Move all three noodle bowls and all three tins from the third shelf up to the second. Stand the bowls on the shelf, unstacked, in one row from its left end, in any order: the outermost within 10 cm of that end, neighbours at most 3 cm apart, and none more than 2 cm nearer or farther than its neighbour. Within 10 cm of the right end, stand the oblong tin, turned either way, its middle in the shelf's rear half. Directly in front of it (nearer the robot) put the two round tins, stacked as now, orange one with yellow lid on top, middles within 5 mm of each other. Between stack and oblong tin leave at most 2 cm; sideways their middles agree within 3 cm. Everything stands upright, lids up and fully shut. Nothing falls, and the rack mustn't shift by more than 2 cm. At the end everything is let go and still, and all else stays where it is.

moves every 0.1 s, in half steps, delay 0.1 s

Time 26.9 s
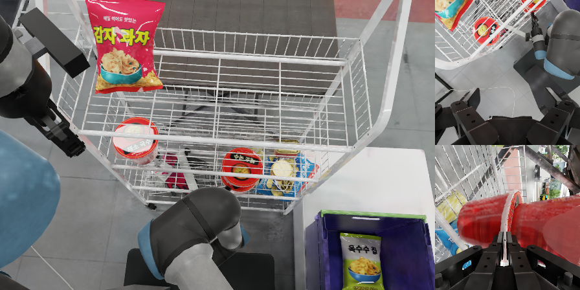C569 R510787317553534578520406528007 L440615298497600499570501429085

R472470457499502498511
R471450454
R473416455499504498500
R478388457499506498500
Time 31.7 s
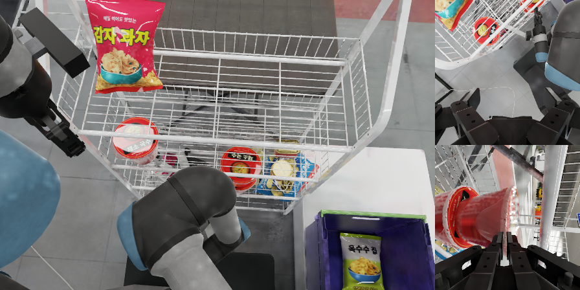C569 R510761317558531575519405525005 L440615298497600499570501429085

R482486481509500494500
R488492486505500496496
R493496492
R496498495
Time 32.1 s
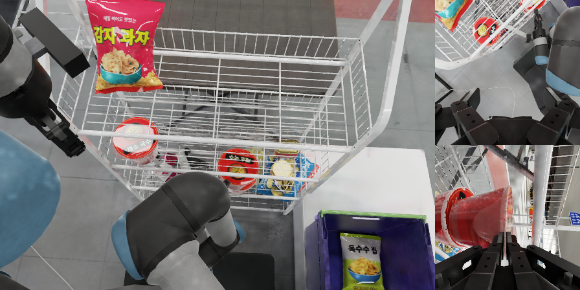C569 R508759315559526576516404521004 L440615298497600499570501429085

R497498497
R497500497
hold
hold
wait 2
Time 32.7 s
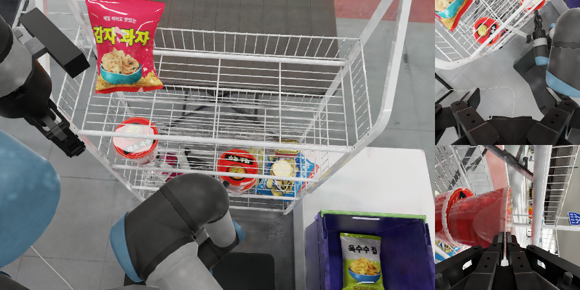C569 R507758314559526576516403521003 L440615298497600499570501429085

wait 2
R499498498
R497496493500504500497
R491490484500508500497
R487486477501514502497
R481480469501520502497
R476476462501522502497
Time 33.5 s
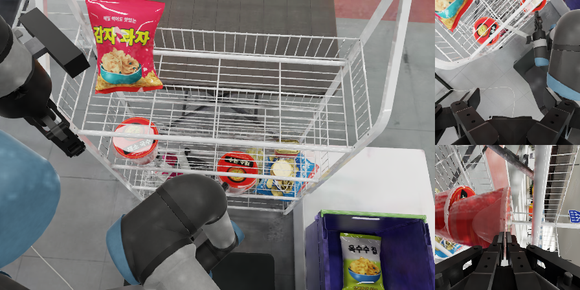C569 R507758312562526574516404521003 L440615298497600499570501429085

R474474457502524499497
R473474455502526499497
R472476451504526499497
R472478451504526499497
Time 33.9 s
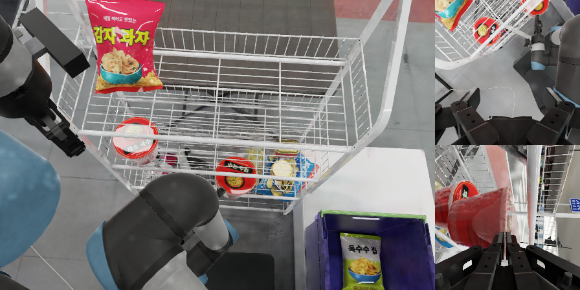C569 R504757308569527568518404519003 L440615298497600499570501429085

R471482445505526496497
R468484442505528496497
R464486433505528496497
R457486427505530496497
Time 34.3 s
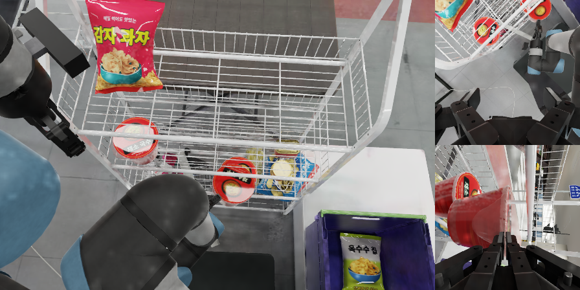C569 R500756301576525560519403516003 L440615298497600499570501429085

R450476423505528496497
R443464422505528496497
R421436433505524496497
R401412441505520496497
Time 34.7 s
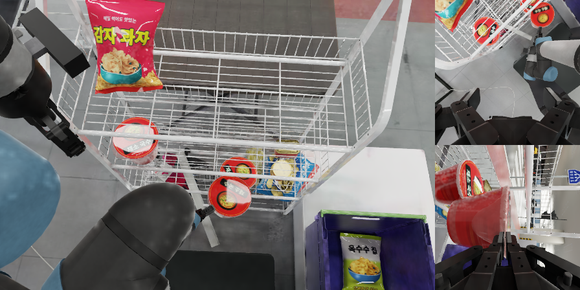C569 R495754292583523551519403513003 L440615298497600499570501429085

R377380461504514499497
R360354479502508499497
R361338498502500499497
R369330512503494501497
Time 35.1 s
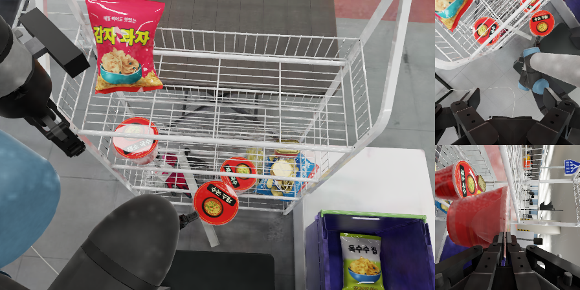C569 R482742287586521546518402510003 L440615298497600499570501429085

R392338526501486502497
R414350537501478502497
R443376562501474502497
R466398583500470500497
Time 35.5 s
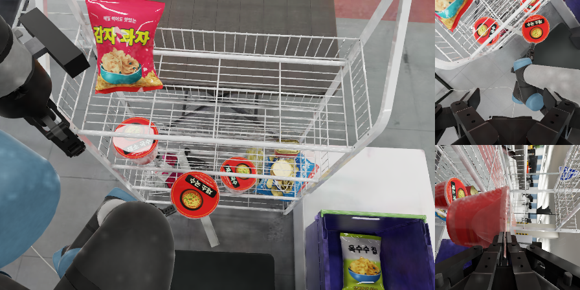C569 R468724289584521550517402511003 L440615298497600499570501429085

R489428595500470500497
R503450604501472502497
R513468601499472503497
R517478595500472504497
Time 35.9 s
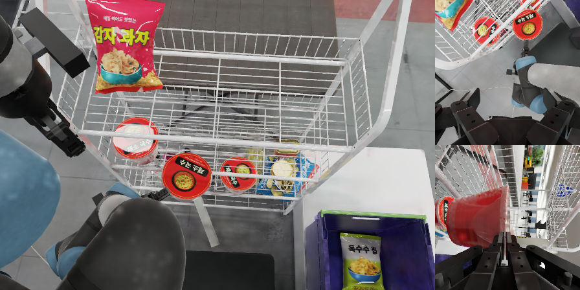C569 R465715299577521560516402513003 L440615298497600499570501429085

R518484583497472503497
R519488574497472503497
R519490563499472503497
R520494555499474503497
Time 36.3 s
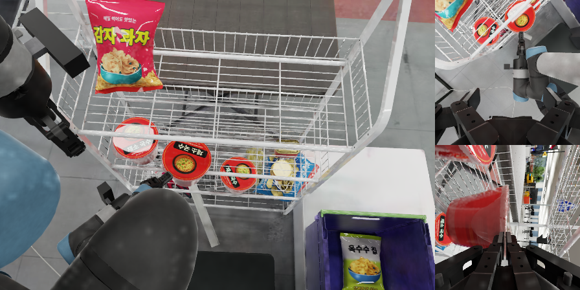C569 R467714310569523569516403517003 L440615298497600499570501429085

R521496547500474500497
R522498543500474500497
R521500541502474499497
R522500539504474499497
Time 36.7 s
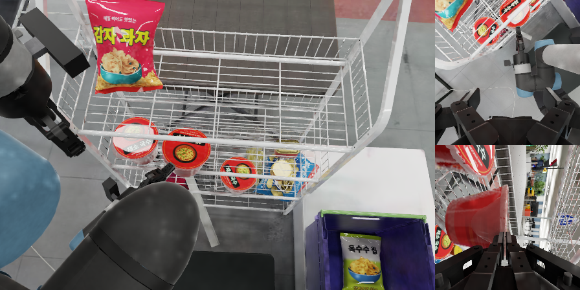C569 R468714316560524576515403519003 L440615298497600499570501429085

R521500537503474497497
R521500537505474496497
R521510537505478496497
R521520537506482498497
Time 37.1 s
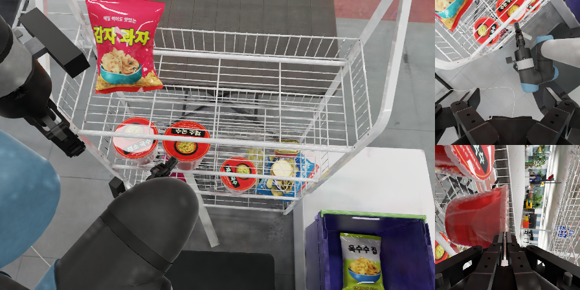C569 R470714321552523583512403519003 L440615298497600499570501429085

R515534526504488499497
R511544517502492499497
R505542507
R501538497
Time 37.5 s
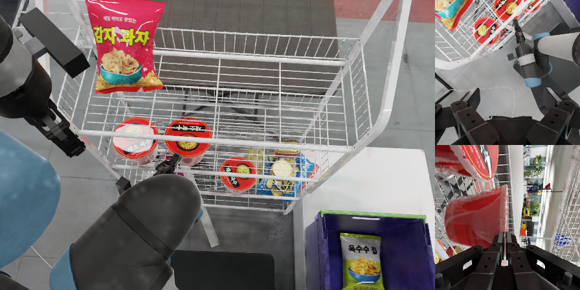C569 R471717324547521586510402518003 L440615298497600499570501429085

R499526496
R499516496
R499510498
R500508500
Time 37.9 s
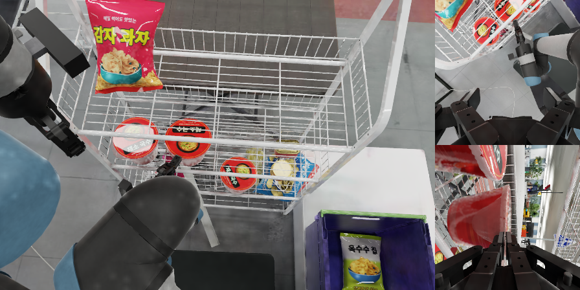C569 R471721323546521586510402518003 L440615298497600499570501429085

R502506499
R502506499
R502504499
R502504499
R499502496500500500519
R497502493500500500519
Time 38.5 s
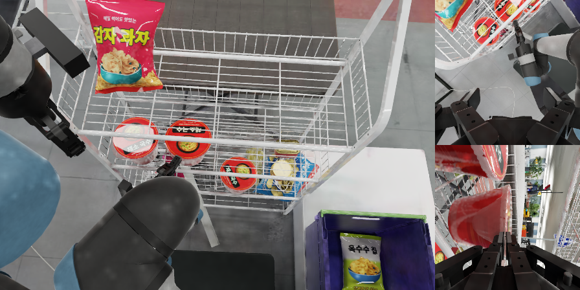C569 R471721323546521586510402518003 L440615298497600499570501429085

R490498480500500500519
R484496470500500500519
R484494466496504501512
R485490467494508502500
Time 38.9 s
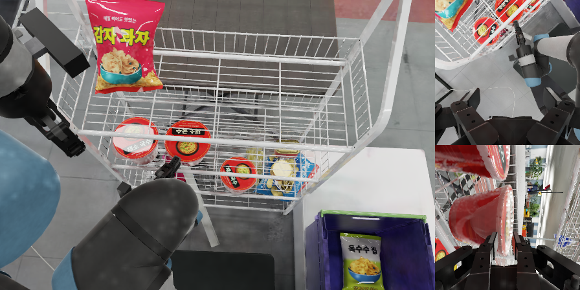C569 R471722321546521586510402518021 L440615298497600499570501429085

R491488473490516506500
R498488479487522510500
R506490478483528511500
R512492476484532513500
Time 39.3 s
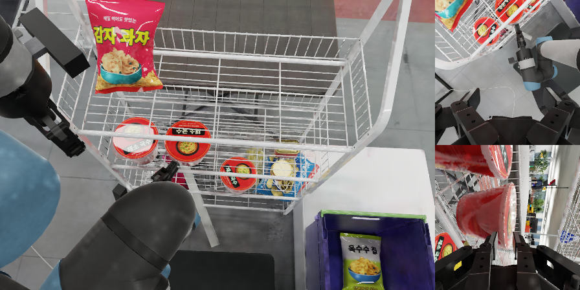C569 R469721318550525583513403522022 L440615298497600499570501429085

R520496468484536513500
R526500464484536513500
R540514454487538512500
R550526447489538511500
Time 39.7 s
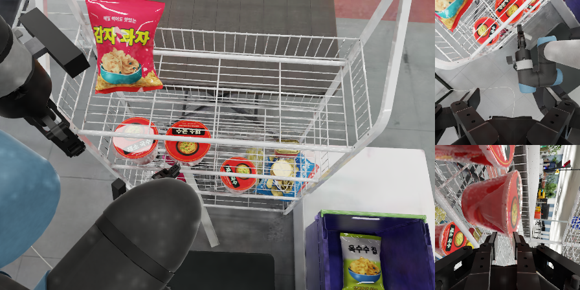C569 R471722315559534573521406527022 L440615298497600499570501429085

R576554443494534507500
R596578440498532505500
R611614453504522499500
R618644465507512495500
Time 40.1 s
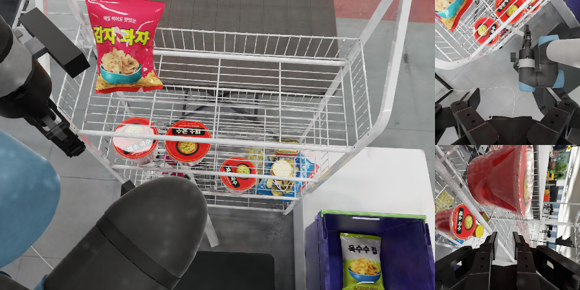C569 R479728308568538563528408526022 L440615298497600499570501429085

R607662483508500493500
R595670496508488493500
R581668508506480493500
R569666515505474496500
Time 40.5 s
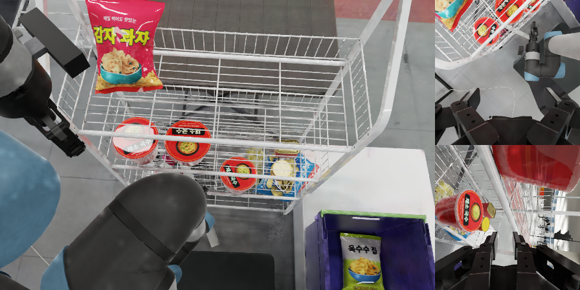C569 R491747305570535563526406523022 L440615298497600499570501429085

R565662521503472497500
R562660527502470499500
R559648528500472500500
R556638527500474500500
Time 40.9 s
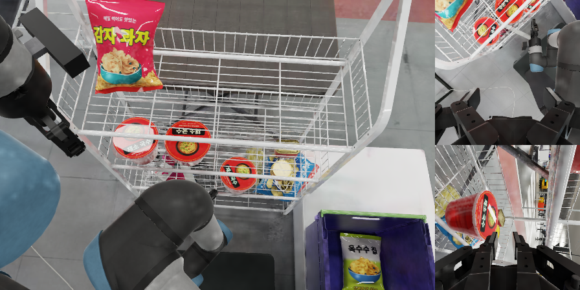C569 R498767308562533571522406525022 L440615298497600499570501429085

R546614523500480500500
R538592519500484500500
R528566515500488500500
R520546511498492501500
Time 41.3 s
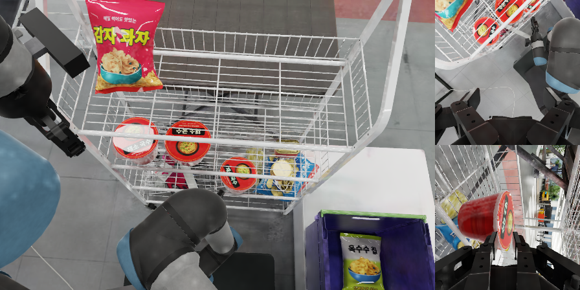C569 R504781311555534576520406527022 L440615298497600499570501429085

R512528508
R507514506
R504508505
R503502503
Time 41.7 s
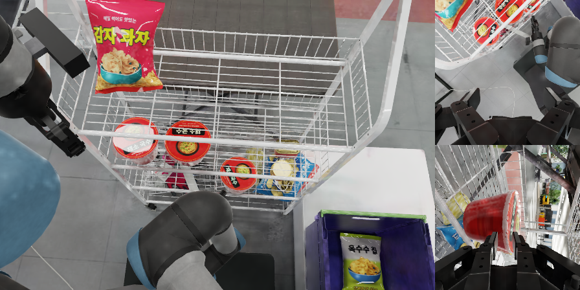C569 R505786312553534577519406529022 L440615298497600499570501429085

hold
hold
hold
hold
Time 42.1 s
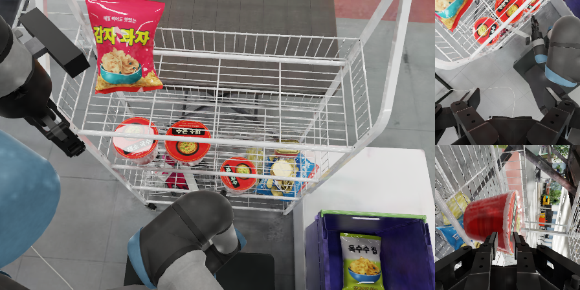C569 R506786312553534577519406529022 L440615298497600499570501429085

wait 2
R502502506
R507504512
R514510524
R522514532
R522514534
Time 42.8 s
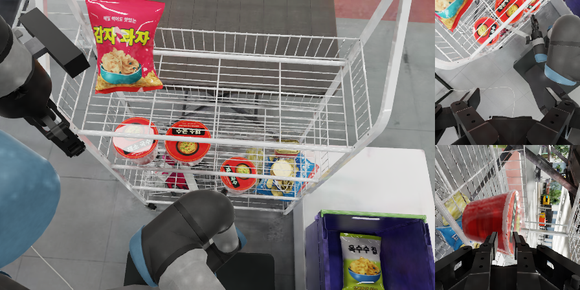C569 R507786313553535577519406529022 L440615298497600499570501429085

R521514530
R517512526
R515510520
R510506513
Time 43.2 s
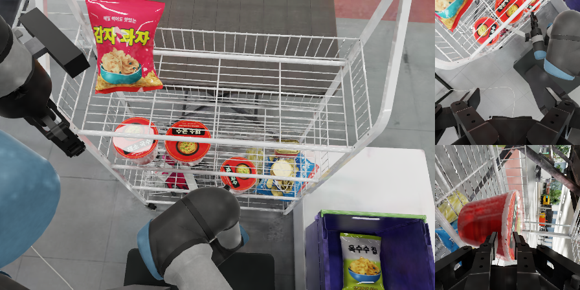C569 R509788317553535577519406529022 L440615298497600499570501429085

R506504509
R504502505
hold
hold
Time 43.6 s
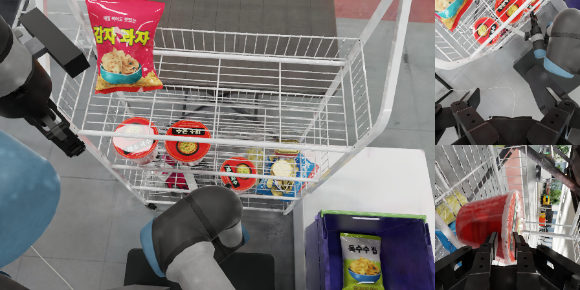C569 R510788318553534577519406529022 L440615298497600499570501429085

hold
hold
R500500500503500501478
R500498500503500501478
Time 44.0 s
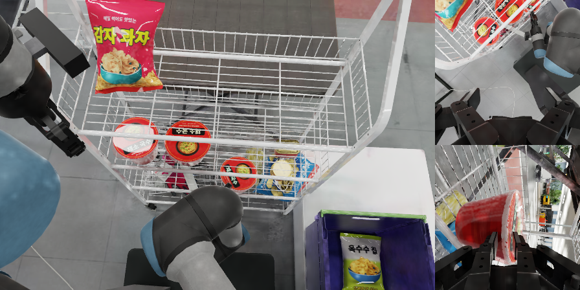C569 R510788319553534577519406529022 L440615298497600499570501429085

R500496500503500501478
R500494500
R499488498502500499487
R497480499503500497500
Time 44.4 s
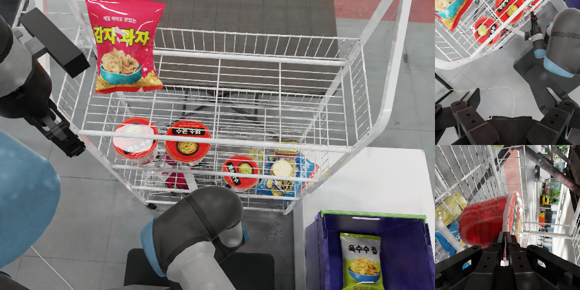C569 R510788319553534578520406528002 L440615298497600499570501429085

R494472496507500495500
R490468496510500494500
R486468493510500494500
R486470493510500494499
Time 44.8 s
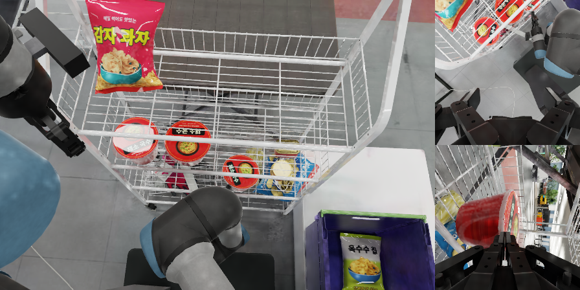C569 R510786318554531578518405526001 L440615298497600499570501429085

R489478494507500495499
R491486495
R494492496
R497496497
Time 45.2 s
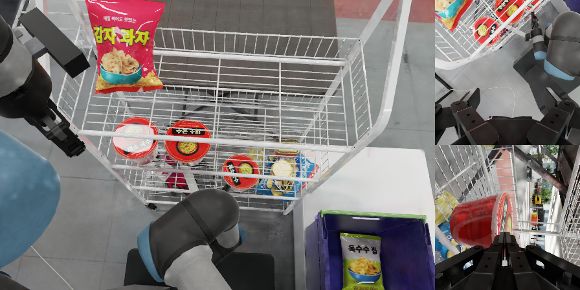C569 R509783317554528579516404523001 L440615298497600499570501429085

R497498497
R497498499
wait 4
R496502495498500501521
R493506492496500501521
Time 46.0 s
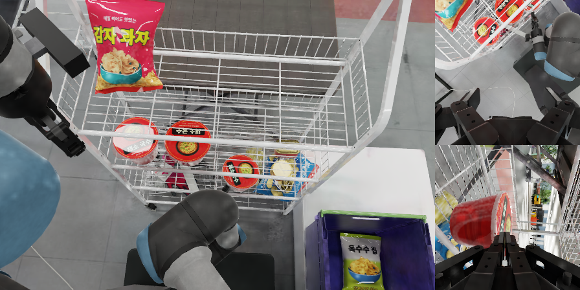C569 R509783317554527579516404522001 L440615298497600499570501429085

R487512484493500505521
R482516477490500506521
R480516478490500508512
R483514479490500506500
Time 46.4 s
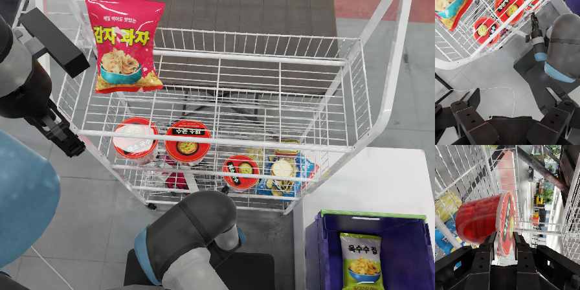C569 R508784315554530579517405525022 L440615298497600499570501429085

R486510486493500505500
R491506493
R493502499
R496500500
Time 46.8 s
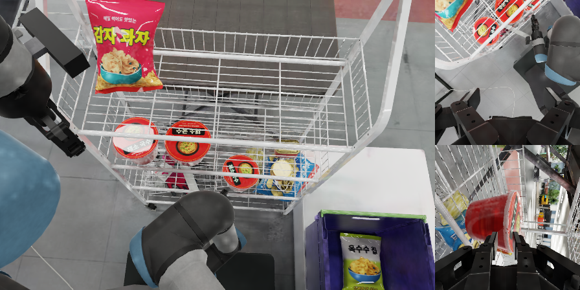C569 R506786313553533578519406528022 L440615298497600499570501429085

R496498501
R497498503
R497498503
R497498503
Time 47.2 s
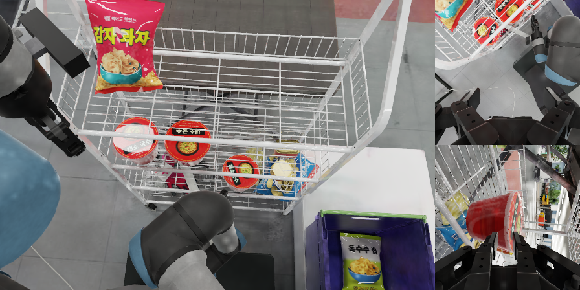C569 R506786312553534578519406528022 L440615298497600499570501429085

hold
hold
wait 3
R510502503500496500500
R518504508500492500500
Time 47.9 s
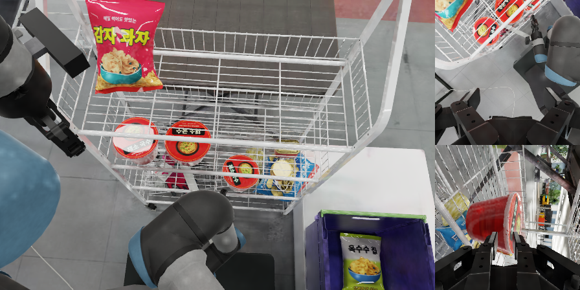C569 R506786313553534578519406528022 L440615298497600499570501429085

R535510516500484500500
R549516521500480500500
R547518526500482500500
R542518528500486500500
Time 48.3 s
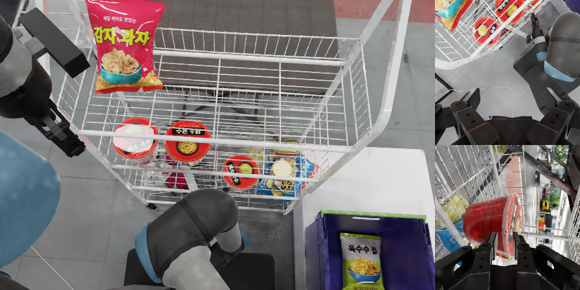C569 R508786315549534580518406529022 L440615298497600499570501429085

R532516526500492500500
R524514523
R517512515
R511510506
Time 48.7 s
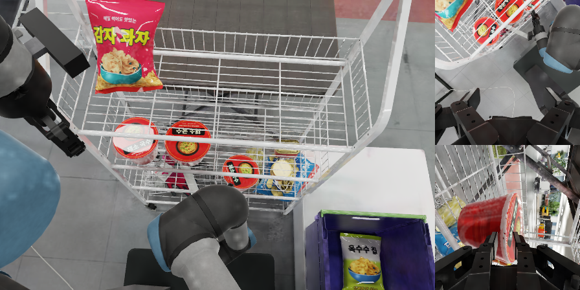C569 R512788319545534583517406530022 L440615298497600499570501429085

R509508501
R507506497
R507506497
R507506495
R505506496
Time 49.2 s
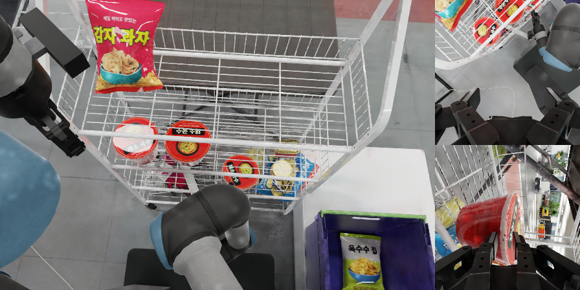C569 R513788319545534583517406530022 L440615298497600499570501429085

R503504497
hold
hold
hold
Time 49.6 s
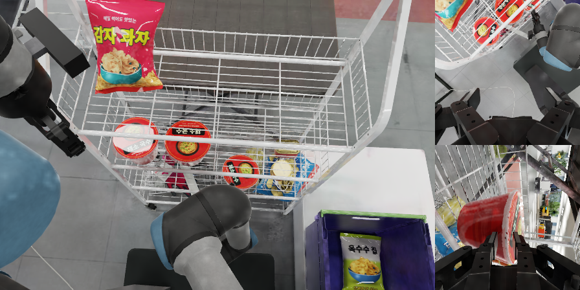C569 R513789319545534583517406530022 L440615298497600499570501429085

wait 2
R501496502500500500478
R501494502499500498478
R501492502499500498478
R499490503
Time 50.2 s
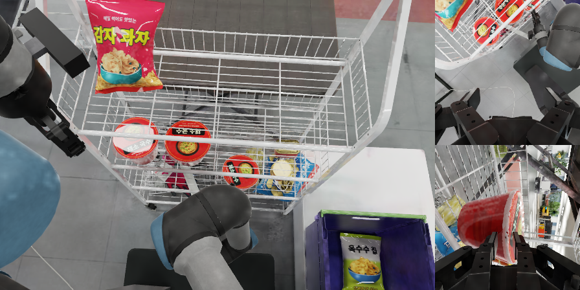C569 R514789319545534582517406530017 L440615298497600499570501429085

R499486503502500499487
R498478501504500499495
R496472500507500497495
R492466497511500496495
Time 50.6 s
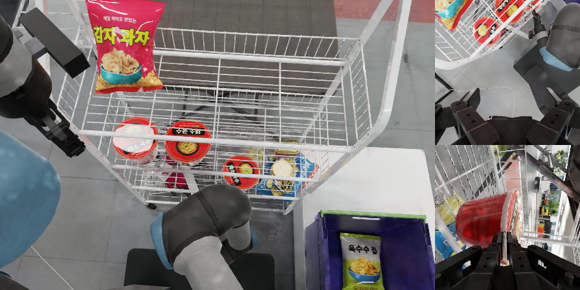C569 R514788318545534582516406530005 L440615298497600499570501429085

R489468494511498496495
R488470492511498496496
R489478494507498497496
R491486495
